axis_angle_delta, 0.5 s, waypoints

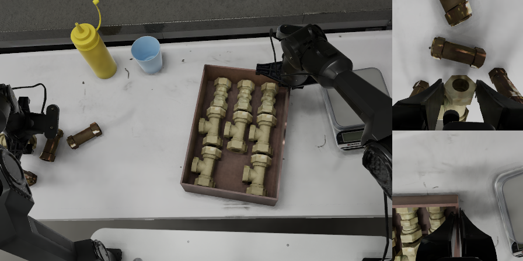R 413 -122 75, 17 -2 -98, -15 -99 0, 4. L 278 505 62, -1 24 -97, -100 -6 0, 47. Camera 4 1 845, 35 11 -93, 4 -99 -11

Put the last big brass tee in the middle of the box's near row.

right position: 0.0 0.0 0.0; rotation: -0.47 -0.71 0.53 0.1; gripper: 0.0
left position: -0.8 -21.0 8.1; rotation: -0.40 -0.38 0.83 33.1; gripper: 0.2
